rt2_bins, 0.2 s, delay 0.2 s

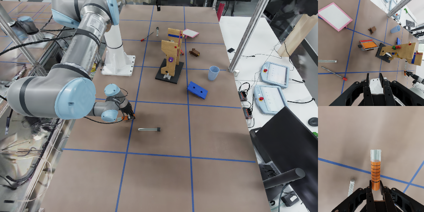R 204 -558 47, 24 8 -97, -30 95 1, 27. L 330 325 345, 9 -45 -89, 17 -87 46, 35. Camera 414 -1141 1008, -3 58 -82, 100 6 0

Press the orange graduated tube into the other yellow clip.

0 128 128 129 128 128 128 255 128 128 128 128 128 128 152
